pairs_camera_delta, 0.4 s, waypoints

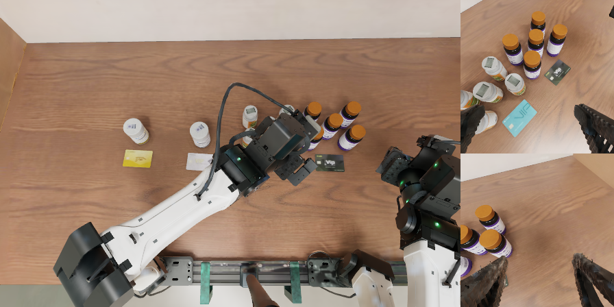R 420 8 638, 35 -51 79, 91 39 -15, 69. L 145 -17 634, 55 -19 81, 64 73 -26, 94. Camera 788, -2 -33 -94

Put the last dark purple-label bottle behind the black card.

R: position x=+0 y=+0 z=+0 rotation rx=+0.0 ry=-0.1 rz=+0.0 grip=-1 | L: position x=-6 y=+3 z=+1 rotation rx=-0.1 ry=-0.4 rz=+0.1 grip=+1
